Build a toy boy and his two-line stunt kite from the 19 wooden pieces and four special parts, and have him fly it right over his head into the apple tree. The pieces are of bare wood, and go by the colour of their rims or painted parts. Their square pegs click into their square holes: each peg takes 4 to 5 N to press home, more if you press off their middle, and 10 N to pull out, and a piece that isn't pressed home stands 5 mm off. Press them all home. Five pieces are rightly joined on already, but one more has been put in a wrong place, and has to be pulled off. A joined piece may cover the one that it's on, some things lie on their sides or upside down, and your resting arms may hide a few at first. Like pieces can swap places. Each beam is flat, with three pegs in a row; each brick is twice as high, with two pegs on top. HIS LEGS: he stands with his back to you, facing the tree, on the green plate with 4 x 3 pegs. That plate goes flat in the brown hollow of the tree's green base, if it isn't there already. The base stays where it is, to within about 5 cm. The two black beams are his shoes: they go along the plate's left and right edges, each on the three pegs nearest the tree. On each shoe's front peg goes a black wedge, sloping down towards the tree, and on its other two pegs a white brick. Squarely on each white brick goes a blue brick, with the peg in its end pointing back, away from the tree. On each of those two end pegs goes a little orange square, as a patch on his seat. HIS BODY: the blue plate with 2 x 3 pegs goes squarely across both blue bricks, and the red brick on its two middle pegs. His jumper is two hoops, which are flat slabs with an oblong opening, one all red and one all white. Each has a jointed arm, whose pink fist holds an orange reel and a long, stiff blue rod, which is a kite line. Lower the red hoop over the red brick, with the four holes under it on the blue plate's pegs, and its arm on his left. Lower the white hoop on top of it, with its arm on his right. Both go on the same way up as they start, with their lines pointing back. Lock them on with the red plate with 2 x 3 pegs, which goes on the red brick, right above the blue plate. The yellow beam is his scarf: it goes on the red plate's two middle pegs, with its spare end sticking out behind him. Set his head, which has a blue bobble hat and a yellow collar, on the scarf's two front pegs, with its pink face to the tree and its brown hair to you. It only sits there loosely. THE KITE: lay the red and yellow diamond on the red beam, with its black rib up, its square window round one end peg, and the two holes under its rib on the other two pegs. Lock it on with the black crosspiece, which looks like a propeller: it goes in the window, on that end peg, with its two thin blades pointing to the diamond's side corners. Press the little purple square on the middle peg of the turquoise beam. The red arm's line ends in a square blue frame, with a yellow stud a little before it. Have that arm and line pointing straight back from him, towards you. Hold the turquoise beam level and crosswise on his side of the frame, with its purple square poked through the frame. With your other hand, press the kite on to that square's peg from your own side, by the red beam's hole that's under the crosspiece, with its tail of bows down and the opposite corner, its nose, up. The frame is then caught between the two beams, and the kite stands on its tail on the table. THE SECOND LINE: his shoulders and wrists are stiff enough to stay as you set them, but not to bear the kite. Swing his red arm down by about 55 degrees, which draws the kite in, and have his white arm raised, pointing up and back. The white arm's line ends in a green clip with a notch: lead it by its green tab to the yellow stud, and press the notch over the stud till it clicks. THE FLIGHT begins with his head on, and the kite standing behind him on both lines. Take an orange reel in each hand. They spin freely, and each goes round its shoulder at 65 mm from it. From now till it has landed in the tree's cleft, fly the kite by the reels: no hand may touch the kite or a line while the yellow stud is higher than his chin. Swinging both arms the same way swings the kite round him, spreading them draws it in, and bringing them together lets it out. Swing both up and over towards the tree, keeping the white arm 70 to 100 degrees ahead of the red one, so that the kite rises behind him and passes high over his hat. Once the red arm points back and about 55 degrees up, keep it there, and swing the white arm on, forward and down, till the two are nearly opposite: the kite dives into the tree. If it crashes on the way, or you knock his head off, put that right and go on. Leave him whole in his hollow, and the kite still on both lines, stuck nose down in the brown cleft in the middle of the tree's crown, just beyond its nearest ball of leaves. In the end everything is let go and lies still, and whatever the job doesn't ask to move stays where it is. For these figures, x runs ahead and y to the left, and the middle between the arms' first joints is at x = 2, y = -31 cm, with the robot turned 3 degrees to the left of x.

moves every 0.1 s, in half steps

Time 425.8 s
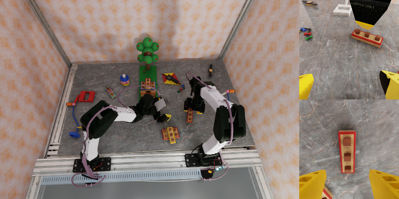C559 R561725363500600500598500479061 L525725367584546528532500405092

L501478503
L501478503
L502478501
L501478503
L501478503
L501478503
L501478503
L502478501
L502480501
L501484503
L502490501
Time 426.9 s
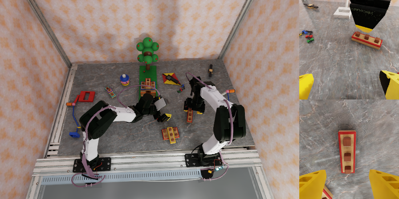C559 R561725363500600500598500479061 L525723367585545529532501405092

L502492501
L502492501
L502492501
L502492501
L502492501
L502492501
L502494501
L502496501
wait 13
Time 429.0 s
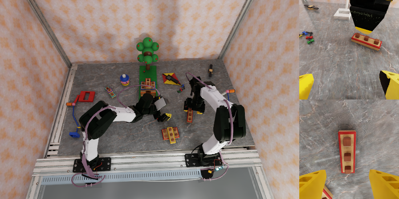C559 R561725363500600500598500479061 L526722367585544529532501405092

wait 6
L500502500
hold
hold
hold
hold
hold
R500514500
R500530500
R499542502
R497548510
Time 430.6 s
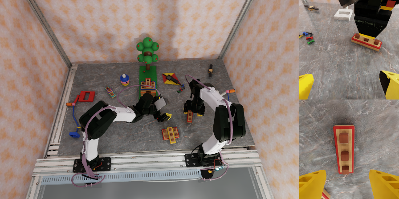C559 R562729360500600495598499479061 L526722367585544529532501405092

R496544521508500502500
R495538524511500501500
R494530526511498501500
R495520524511500501500
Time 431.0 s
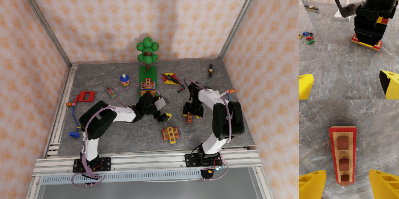C559 R562734360500600495598499479061 L526722367585544529532501405092

R497518523511500501500
R498518521508500502500
R497522519506500501500
R498524517506500501500
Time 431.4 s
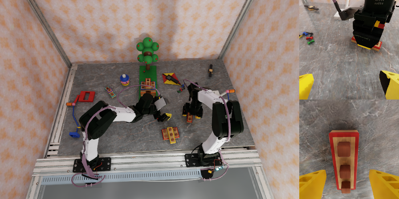C559 R561737360500600496598499480061 L526722367585544529532501405092

R498522517506500501500
R498516517508500502500
R497510519508500502500
R498506517508500502500
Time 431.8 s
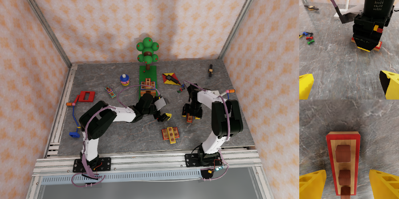C559 R562739361500600496598499480061 L526722367585544529532501405092

R498504517508500502500
R499504515506500501500
R497504514506500501500
R497504514506500501500
R497504514506500501500
R497504514506500501500
R497504514506500501500
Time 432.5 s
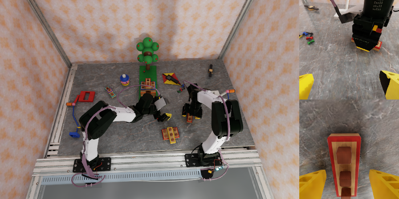C559 R561739361500600497598500480061 L526722367585544529532501405092

R498504513
R500502509
R500502504
hold
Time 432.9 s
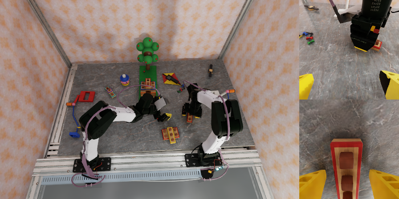C559 R561739363500600499598500480061 L526722367585544529532501405092

hold
hold
R501500498500500500460
R501500498500500500460
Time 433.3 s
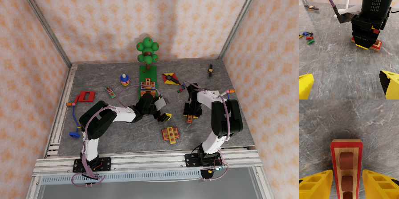C559 R561739363500600499598500480037 L526722367585544529532501405092

R500500500500500500460
R500500500500500500470
R500500500500500500471
R500500500500500500471
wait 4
R500468509504504500490
R498438517510506503490
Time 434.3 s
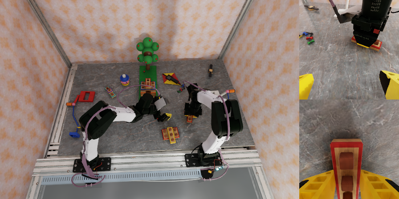C559 R561739363500600499598500479031 L526722367585544529532501405092

R498436521508520502490
R499438524506532501490
R501452521504544502490
R504464515499550502490
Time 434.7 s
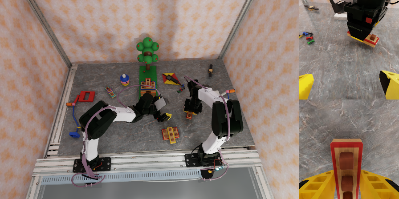C559 R561734367499600502594502467031 L526722367585544529532501405092

R506468514497554501490
R507470517497556501490
R507472517497556501490
R507472517497556501490
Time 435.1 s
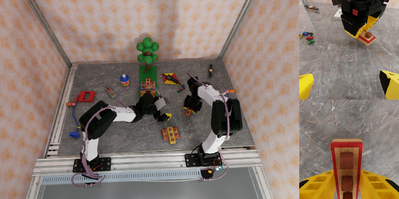C559 R560731370499600503584502446031 L526722367585544529532501405092

R508474515497558501490
R509474518497558501490
R512480517496560503490
R513484518496560503490
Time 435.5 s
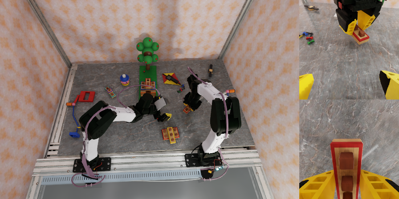C559 R560730373499600503569503427031 L526722367585544529532501405092

R515488519496560503490
R513490520496560503490
R512492521496560503490
R512492521496560503490
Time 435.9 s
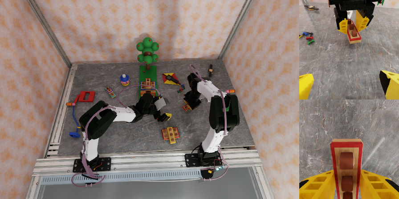C559 R561730376499600503548503412031 L526722367585544529532501405092

R513492522496560503490
R513492522496560503490
R513496518496558503490
R513500513495556502490
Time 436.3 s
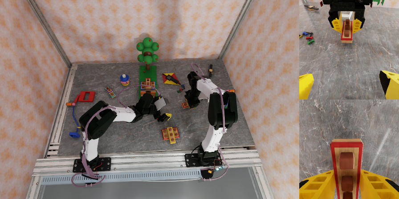C559 R561732379499600502524502403031 L526722367585544529532501405092

R512498508496542500490
R511498505497530501490
R511498505497520501490
R512502504498516499490
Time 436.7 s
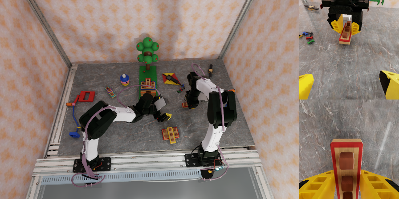C559 R562734379500600500513500401031 L526722367585544529532501405092

R512508504498512499490
R511508505500512500490
R512506504500510500490
R511504501500508500490
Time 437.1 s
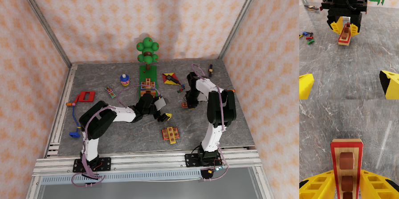C559 R561735380500600500510500401031 L526722367585544529532501405092

R512502499498508499490
R512502499497508501490
R512500499497508501490
R512500499497506501490
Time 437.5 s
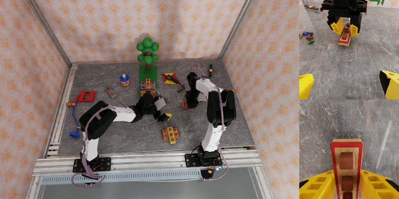C559 R562735380500600500510500400031 L526722367585544529532501405092

R512500499498506499490
R512498499498506499490
R512498499498506499490
R512498499498506499490
R512498499498506499490
R512500499498506499490
R510498498498506499490
R507498499
R505498498
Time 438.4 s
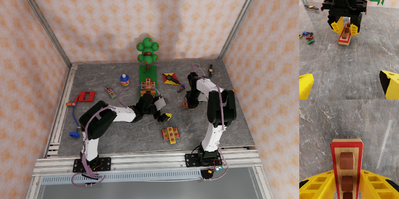C559 R562735380500600500508500400031 L526722367585544529532501405092

R505498498
R505498498
R505498498
R505498498
R504498497
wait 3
R502504496
R502510496
R502514496
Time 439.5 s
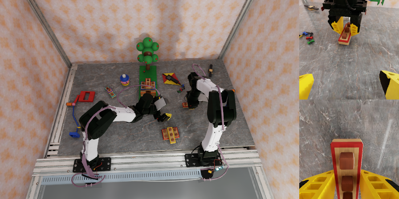C559 R563735380500600500507500400031 L526722367585544529532501405092

R500520496
R500522496
R501524498
R499518502
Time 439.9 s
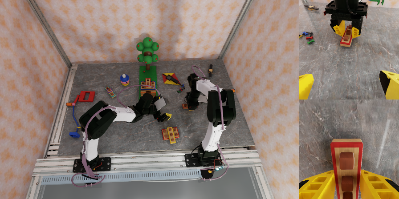C559 R563737379500600498507498400031 L526722367585544529532501405092

R500512504
R500508504
R501506503
R501506503
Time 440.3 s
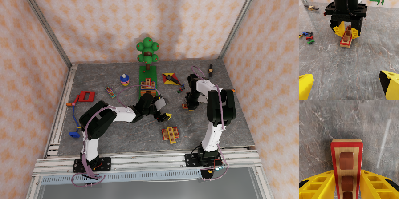C559 R563738379500600498507498400031 L526722367585544529532501405092

R499506502
R499506502
R499506502
R499506502
R499506502
R499506502
hold
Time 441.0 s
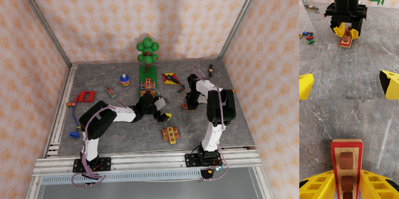C559 R563739379500600499507499400031 L526722367585544529532501405092

hold
hold
hold
hold
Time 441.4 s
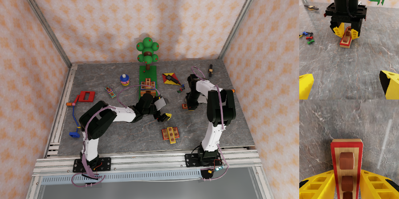C559 R563739379500600499507499400031 L526722367585544529532501405092

R501500498500502500526
R501500498500502500526
R500500500500500500522
hold
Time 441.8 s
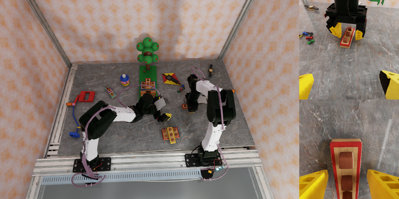C559 R563739379500600499506499400056 L526722367585544529532501405092

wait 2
R499462506504500500500
R499424515511500501500
R498406517511496501500
R496392516511492501500
R494410517506478501495
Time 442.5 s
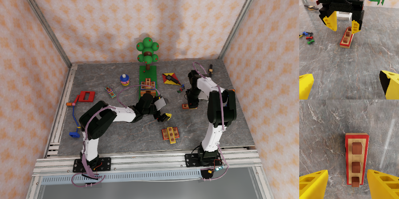C559 R562731383499600503507503400055 L526722367585544529532501405092

R491434518502466501495
R488454523501454503500
R487472527498448504500
R484482528498444504500
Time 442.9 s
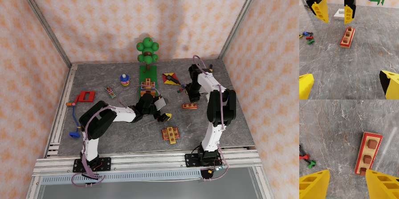C559 R562725389499600506525506403051 L526722367585544529532501405092

R480482530500442504500
R478474531502442505500
R476468535504440506500
R476470535504440506500
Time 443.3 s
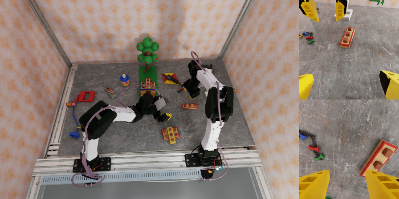C559 R560724394497600508546508411051 L526722367585544529532501405092

R475472532504440506500
R474474530504440506500
R474474530506440505500
R476474530506440505500
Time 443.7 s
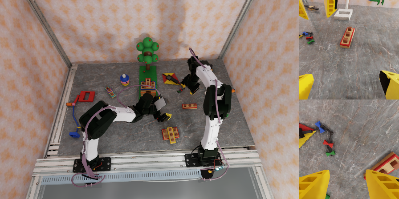C559 R559721401494599510567511426051 L526722367585544529532501405092

R476474530508440506500
R473476531509440504500
R474476530509440504500
R474476530509440504500
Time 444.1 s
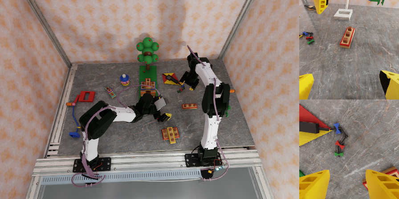C559 R557719407492599513585514449051 L526722367585544529532501405092

R473478531509440504500
R471482530509440504500
R471486530510440503500
R471490530510440503500
